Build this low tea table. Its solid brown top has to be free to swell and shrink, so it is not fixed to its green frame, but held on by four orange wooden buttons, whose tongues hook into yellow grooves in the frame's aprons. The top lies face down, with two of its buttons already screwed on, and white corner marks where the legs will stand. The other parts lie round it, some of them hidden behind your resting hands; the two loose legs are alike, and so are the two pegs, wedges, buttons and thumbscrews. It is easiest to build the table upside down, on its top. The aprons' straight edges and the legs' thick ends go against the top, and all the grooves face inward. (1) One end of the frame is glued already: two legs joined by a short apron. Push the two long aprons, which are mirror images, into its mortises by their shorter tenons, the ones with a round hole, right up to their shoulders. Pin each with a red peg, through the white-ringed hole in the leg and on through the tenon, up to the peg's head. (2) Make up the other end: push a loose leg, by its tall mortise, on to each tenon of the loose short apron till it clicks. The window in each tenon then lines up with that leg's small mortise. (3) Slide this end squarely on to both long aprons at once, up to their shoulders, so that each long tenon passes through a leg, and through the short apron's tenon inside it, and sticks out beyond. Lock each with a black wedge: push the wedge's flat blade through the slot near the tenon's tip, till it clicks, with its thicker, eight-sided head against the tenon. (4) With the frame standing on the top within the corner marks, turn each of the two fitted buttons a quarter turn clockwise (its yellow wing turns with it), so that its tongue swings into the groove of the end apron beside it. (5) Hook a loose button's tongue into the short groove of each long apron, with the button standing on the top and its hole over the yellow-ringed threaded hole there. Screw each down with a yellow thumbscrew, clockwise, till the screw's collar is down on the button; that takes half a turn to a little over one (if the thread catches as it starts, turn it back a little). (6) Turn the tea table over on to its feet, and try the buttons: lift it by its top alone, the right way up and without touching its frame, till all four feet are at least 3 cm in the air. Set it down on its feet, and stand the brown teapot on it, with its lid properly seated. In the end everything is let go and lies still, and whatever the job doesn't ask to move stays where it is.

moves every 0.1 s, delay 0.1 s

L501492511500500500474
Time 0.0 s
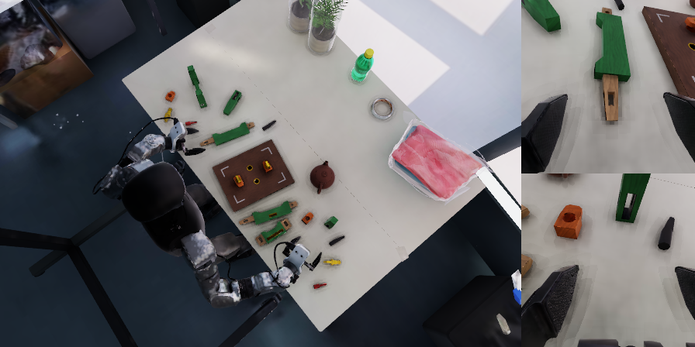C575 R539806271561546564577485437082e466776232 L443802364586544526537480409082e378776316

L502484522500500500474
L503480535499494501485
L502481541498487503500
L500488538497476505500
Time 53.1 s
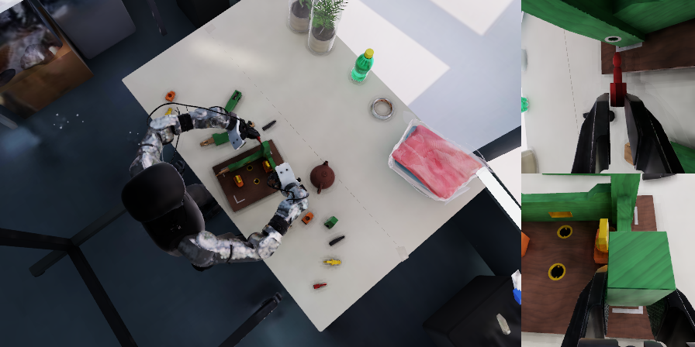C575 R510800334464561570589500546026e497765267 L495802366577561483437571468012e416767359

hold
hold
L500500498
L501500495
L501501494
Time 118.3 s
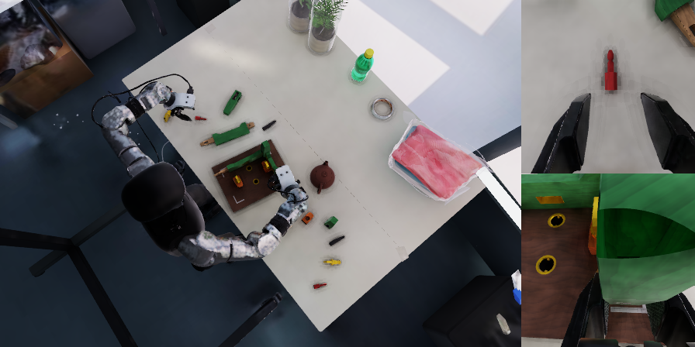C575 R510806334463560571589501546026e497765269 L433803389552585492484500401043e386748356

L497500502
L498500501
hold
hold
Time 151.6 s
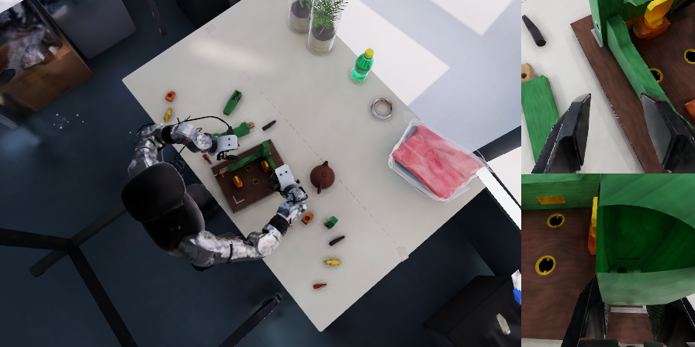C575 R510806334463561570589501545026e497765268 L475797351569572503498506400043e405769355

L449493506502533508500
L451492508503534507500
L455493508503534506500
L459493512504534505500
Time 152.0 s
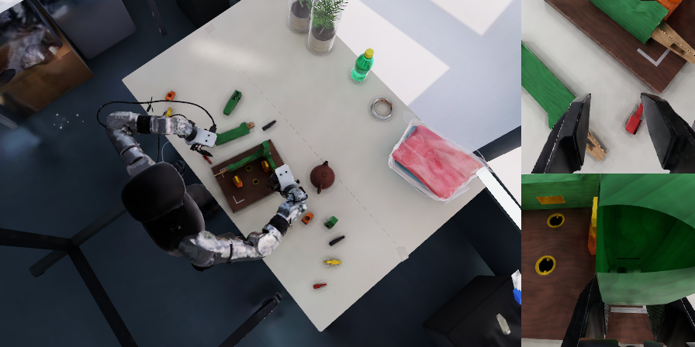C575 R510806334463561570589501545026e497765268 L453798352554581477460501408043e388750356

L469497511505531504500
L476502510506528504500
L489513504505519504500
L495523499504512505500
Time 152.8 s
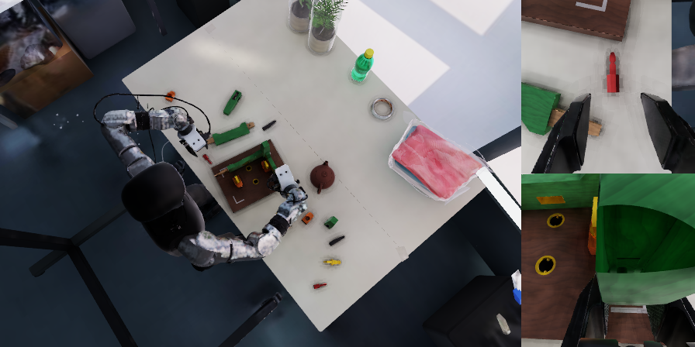C575 R510806334463561570589501545026e497765268 L444803351535585460424501435043e386747356

L497501506
L497501506
L499500506
L499500504
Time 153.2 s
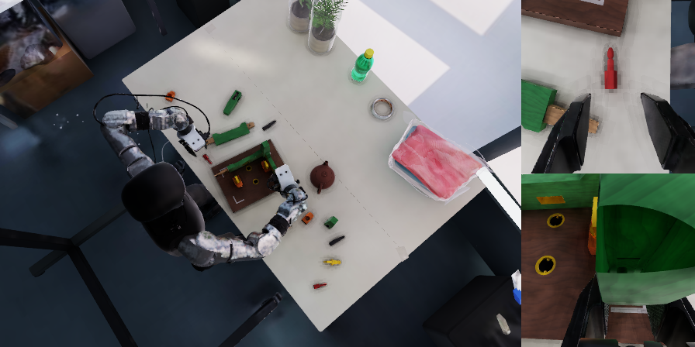C575 R510806334463561570589501545026e497765268 L443803352534585460424500435043e386747356

L500500502
hold
hold
L502506498
L504510495500501500500
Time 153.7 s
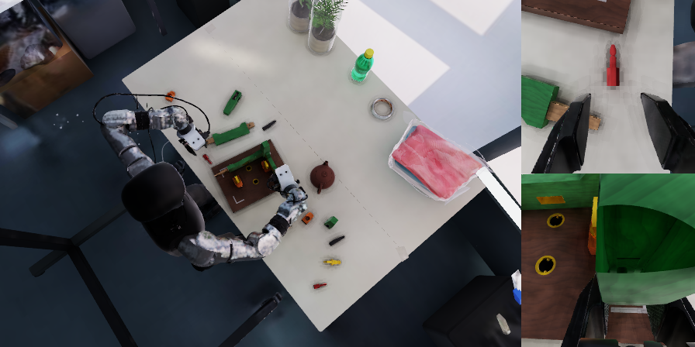C575 R510806334463561570589501545026e497765268 L443803353534586461425500434043e386748356

L504510495
L502510495
L502510495
L502510495
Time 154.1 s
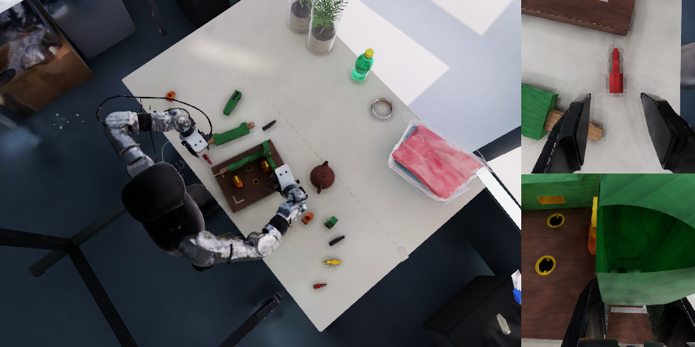C575 R510806334463561570589501545026e497765268 L444806351534586461424501435043e387751356

L502509495
L502508496
L502508495
L502508495
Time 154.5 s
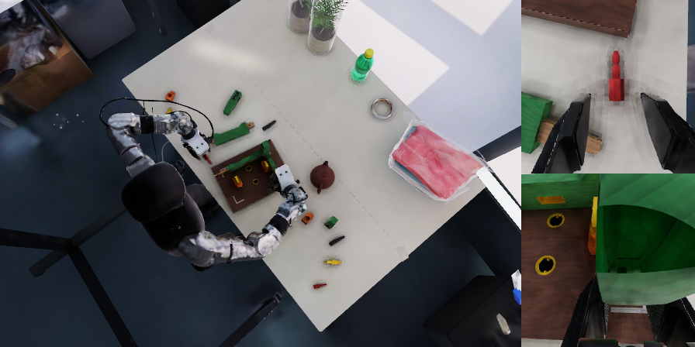C575 R510806334463561570589501545026e497765268 L445809350534586461424501435043e388753356

L502506496
L501503498
L501502498
L500501498
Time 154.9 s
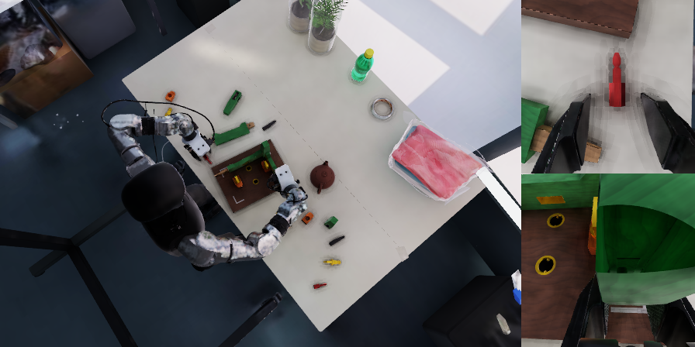C575 R510806334463561570589501545026e497765268 L446811350534586462424500435043e388755356

L500501498
L500501498
L500500498
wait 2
L500500499500500500460
L501500499500500500460
L500500499500500500472
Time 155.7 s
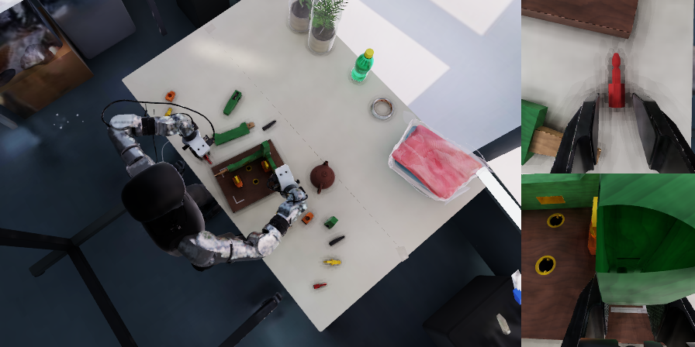C575 R510806334463561570589501545026e497765268 L446811349534586461424500435020e388755356

L500500499500500500489
L500500500500500500489
L500500500500500500489
hold
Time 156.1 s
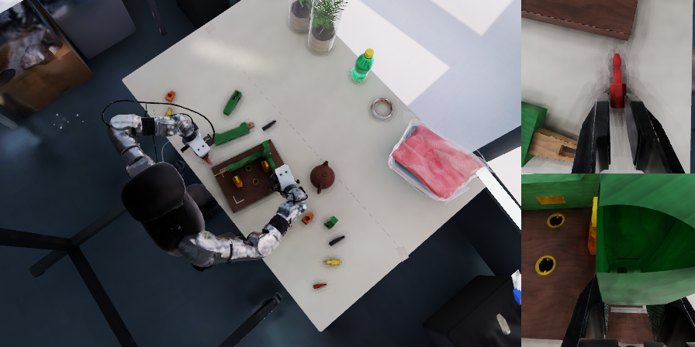C575 R510806334463561570589501545026e497765268 L446811349534586461424500435012e388754356

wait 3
L500486500
L500472500
L518465506505503491490
L537467513511506482490
L553476521514508477490
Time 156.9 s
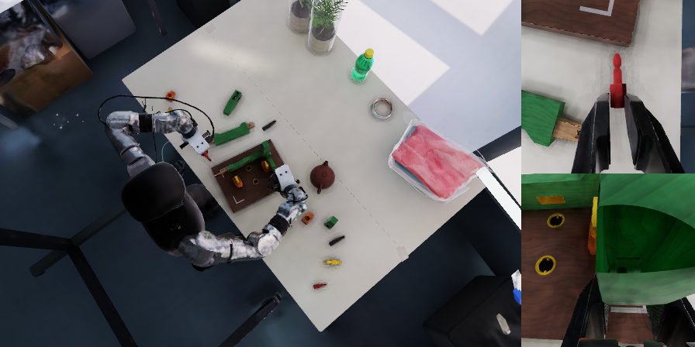C575 R510806334463561570589501545026e497765268 L449803351537586464423507437012e389751357

L557485527516508478490
L558493531516507480490
L555496532516506482490
L554497531515506482490
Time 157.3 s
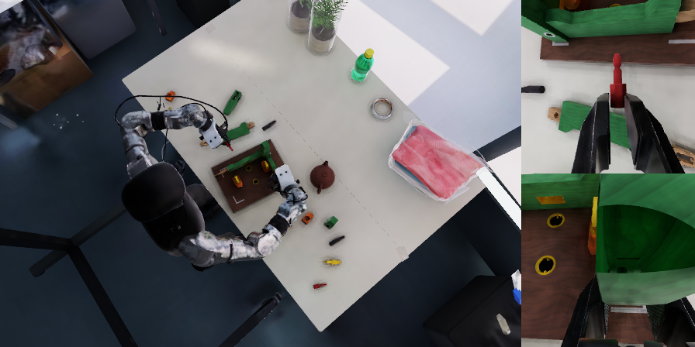C575 R510806334463561570589501545026e497765268 L470796359558577474424540448012e399759359

L552498529515506482490
L545505520514506482490
L539510512514506483490
L526516501510504489490
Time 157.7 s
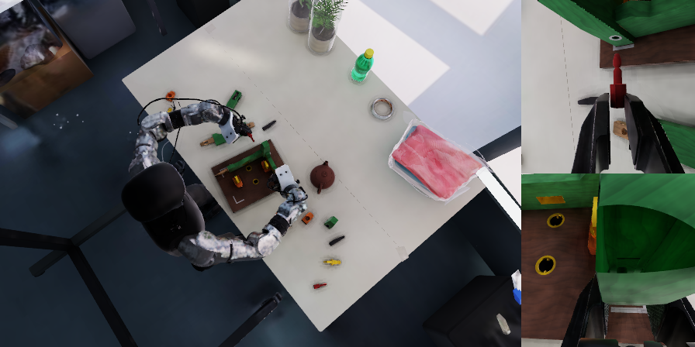C575 R510806334463561570589501545026e497765268 L489796367573565481433564462012e411765360

L517519494506502494490
L508511494503501498490
L504503497
L502498500
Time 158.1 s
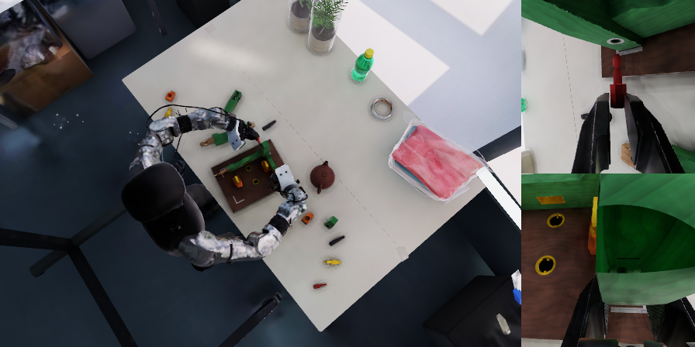C575 R510806334463561570589501545026e497765268 L494803365577562483436570468012e415768358

L503496500
L503496500
L503496500
L503496500
L502497499
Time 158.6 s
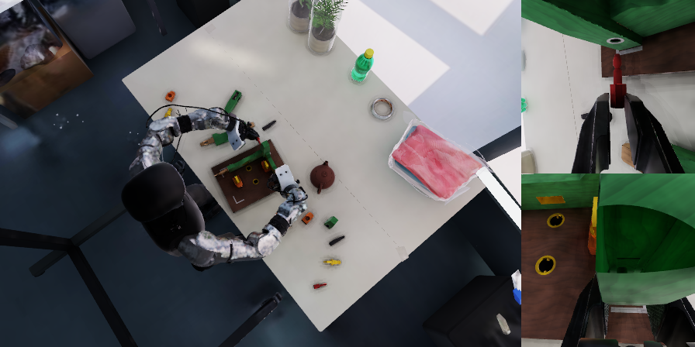C575 R510806334463561570589501545026e497765268 L494802365577562483436570468012e415768358

L501499499
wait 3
L500500497
L500500495
L500501494
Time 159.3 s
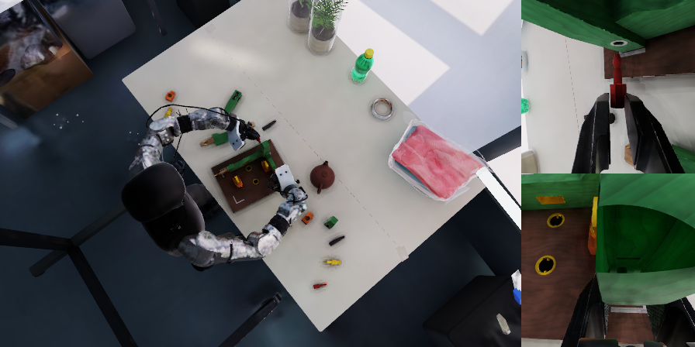C575 R510806334463561570589501546026e497765268 L495802365577561483437571469012e416768358

L500501495
L499501496
L499502498
L499502499
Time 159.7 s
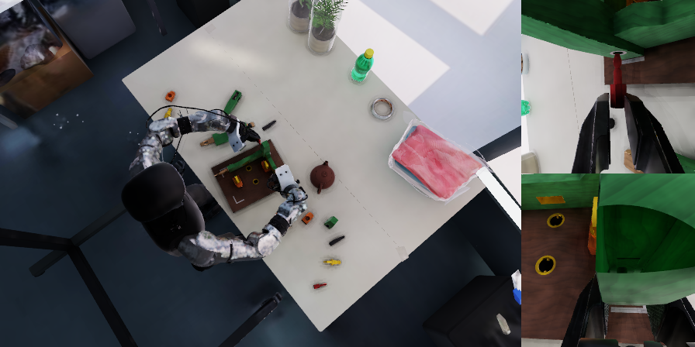C575 R510806334463561570589501546026e497765268 L495801363577561483437571469012e415769358

L499502500
L499502500
L499502500
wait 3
L500500499
L500499498501499500490
L501499498
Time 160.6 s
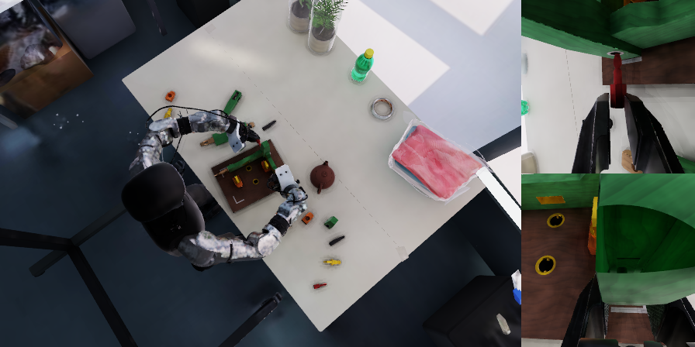C575 R510806334463561570589501546026e497765268 L495802363577561483437571468012e415769358

L503500498
L503501499
L503502499
L502502499
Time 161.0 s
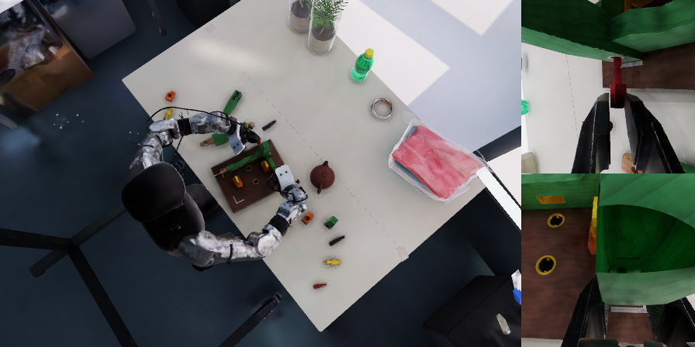C575 R510806334463561570589501546026e497765268 L495802362578561484437571468012e415769357

L502502499
L502501497
L501500496
L501499494
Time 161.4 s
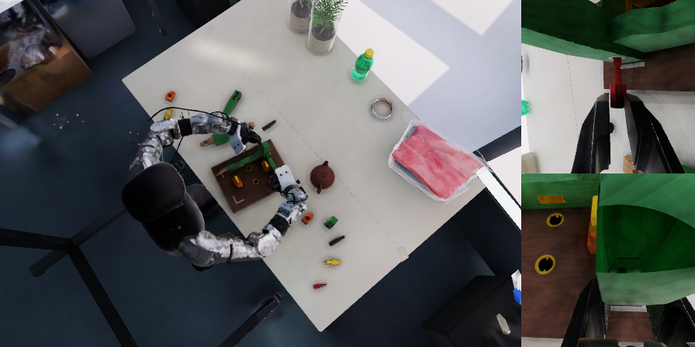C575 R510806334464561570589501545026e497765268 L496802362578561485438572468012e416769357

L502500493
L501501495
L500501497
hold
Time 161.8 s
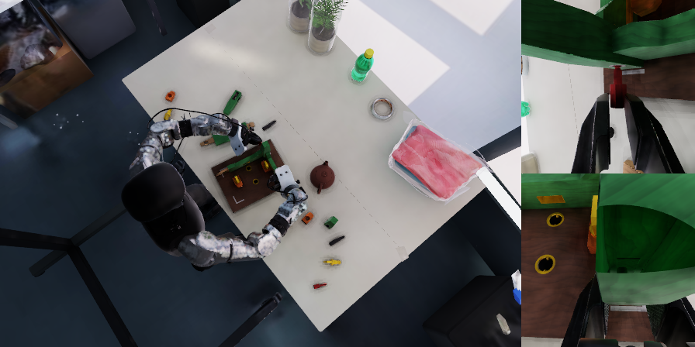C575 R510806334464561570589501545026e497765268 L496802361578561485438571468012e416770357

hold
L502500495
L504501492
R499500502 L505501491500502500490
R498500503 L505501491
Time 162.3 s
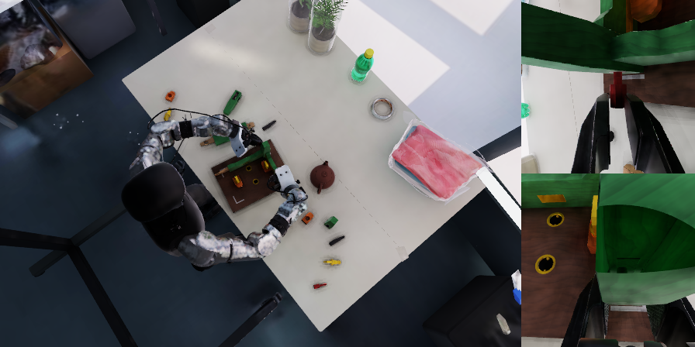C575 R510806334464561570589501545026e497765268 L497802360578561485437571468012e416770357

R497500504 L505501489
R497500506 L505500490
R496500507 L505500490
R496500507 L505500488
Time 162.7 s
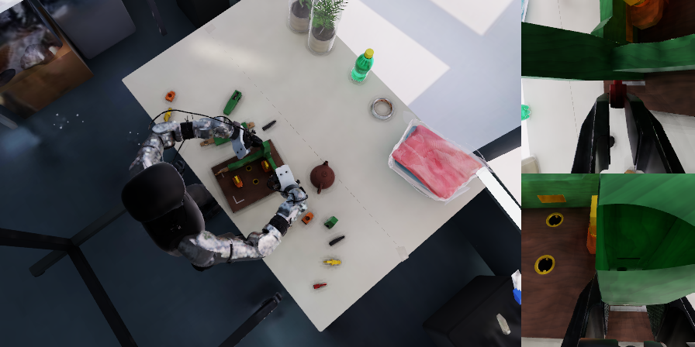C575 R510806334464561570589501545026e497765268 L498802358577562485437571469012e417771356

R496499506 L504500489
R496500506 L503500489
R496499506 L503500489499503499490
R496499506 L503500489499503499490
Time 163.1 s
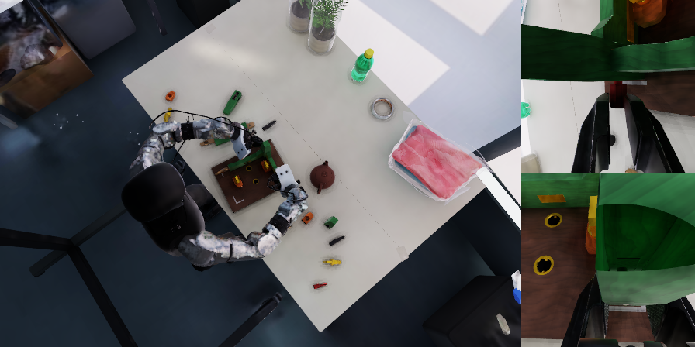C575 R511806334464562570590501545026e497765269 L498802359577562487437572469012e417771356

R497500503 L501500491499503499490
R498500500 L500500494498503499490
R500499498 L499500496498503499490
R498499499 L500500495498504499490
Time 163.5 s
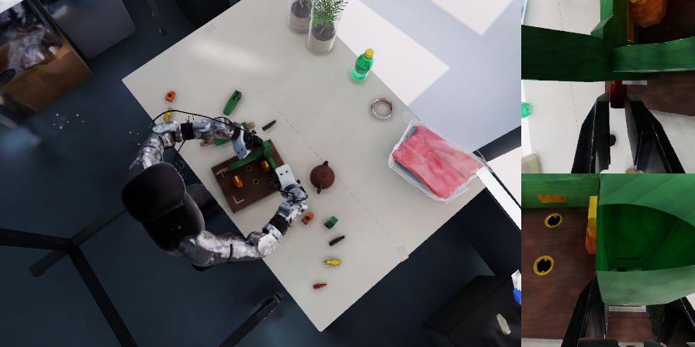C575 R511806334464561570589501545026e497765268 L498802359578562487438572469012e417771356

L500500495498503500490
L500500496
L500500496
L500500496
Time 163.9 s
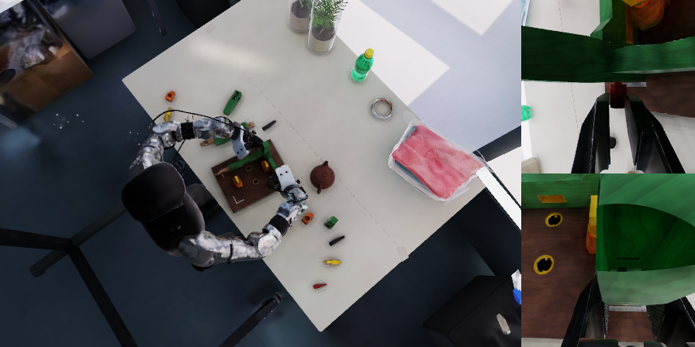C575 R510806334464561570589501545026e497765268 L498802358578561485438572470012e417771356

L500500496
L500500497
hold
hold
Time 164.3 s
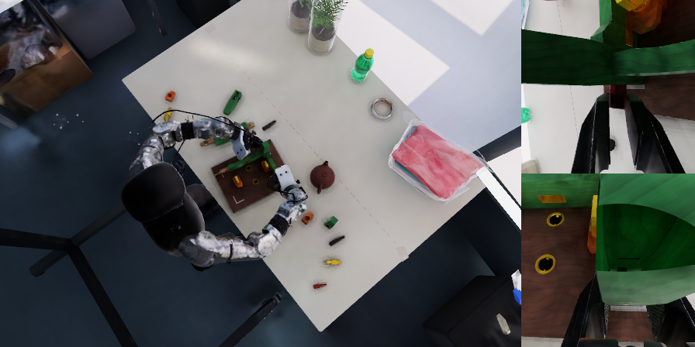C575 R510806334464561570589501545026e497765268 L498802358577561484437572470012e417771356

L500500499500500500514
L500500499500500500512
L500499500500500500509
L500498503
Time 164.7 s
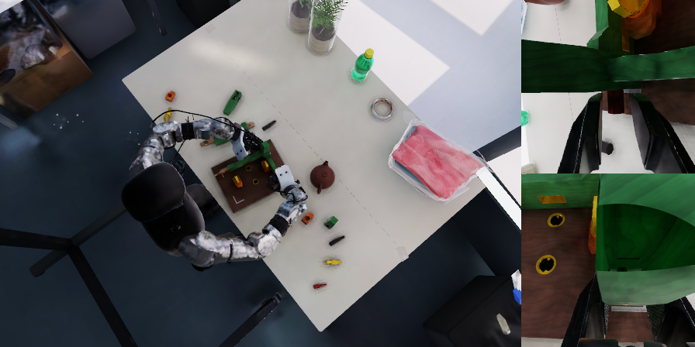C575 R510806334463561570589501545026e497765268 L498803356577562483436571470023e417771356

L500499503
L500499503
L490491505
L479482507502500500500
L472480506510508502500
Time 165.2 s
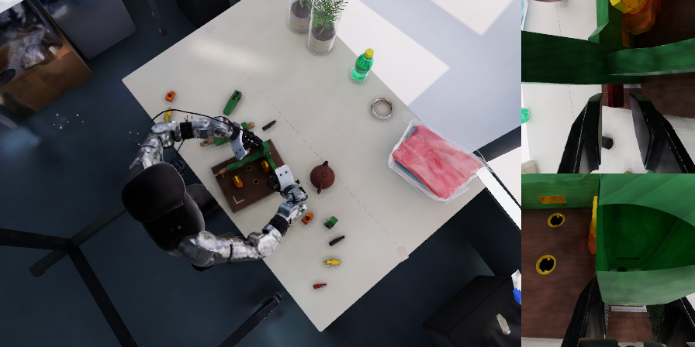C575 R510806334463561570589501545026e497765268 L496801358577562484436571470023e415770357

L472481505518516504500
L473489505524522507500
L473494506528524508500
L473499506528524509500
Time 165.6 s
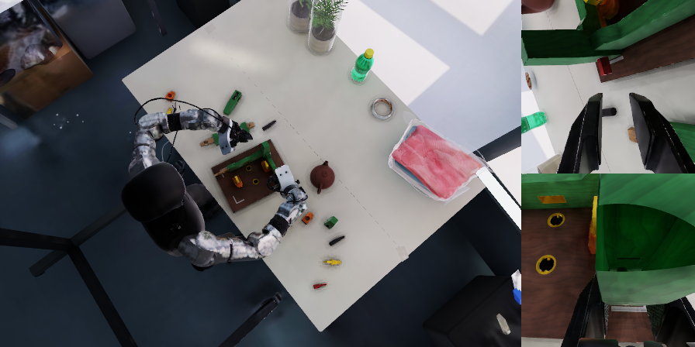C575 R510806334463561570589501545026e497765268 L486795361571569485430571498023e408762360

L472502506529524509500
L473503507529525509500
L472503508529525510500
L472503509529524510500
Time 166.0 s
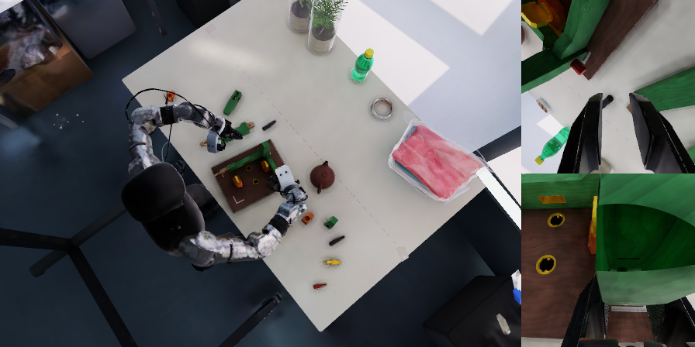C575 R510806334463561570589501545026e497765268 L477795363560580491430557542023e404755362

L472503510529524510500
L474504510528523509500
L476504511528523509500
L482508511526521508500
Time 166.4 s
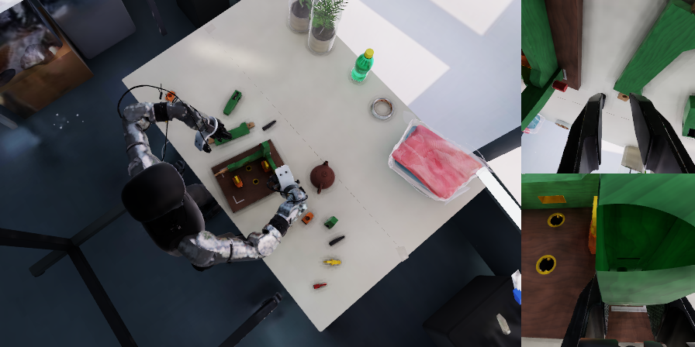C575 R510806334463561570589501545026e497765268 L468795365551586503443530576023e401750363

L487511512525519508500
L496519512519513506500
L504525512513509505500
L504519509507504503500
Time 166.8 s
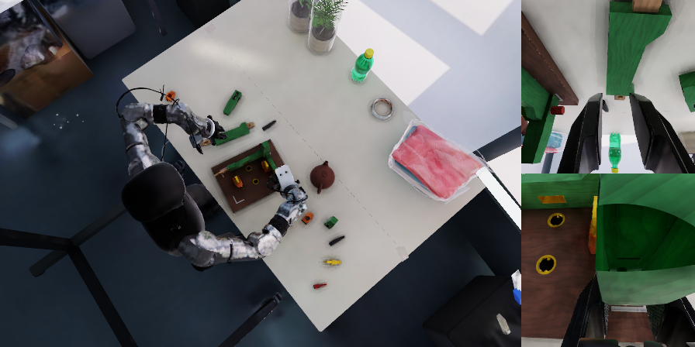C575 R510806334463561570589501545026e497765268 L465799367547587515461506592023e401749363

L499511511504500503500
L496504508502498502500
L497503506
L498502504
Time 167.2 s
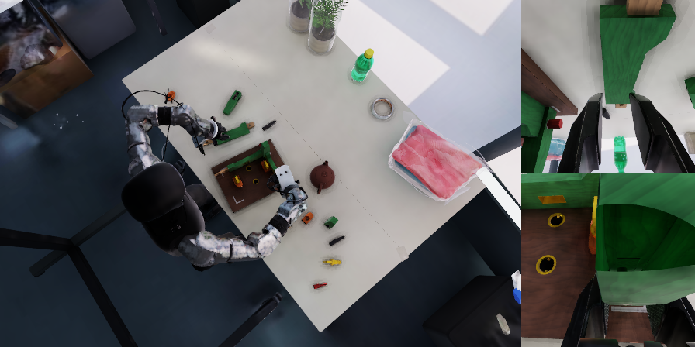C575 R510806334463561570589501545026e497765268 L466803369546587517463502593023e403752363

L498502504
L499501503
L499501502
hold
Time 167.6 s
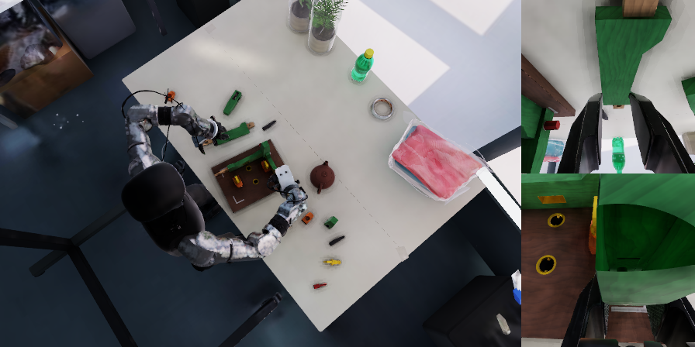C575 R510806334463561570589501545026e497765268 L466803370545588517462501593023e403752363

hold
hold
L500500500500500500540
L500500500500500500540
L500500500500500500526
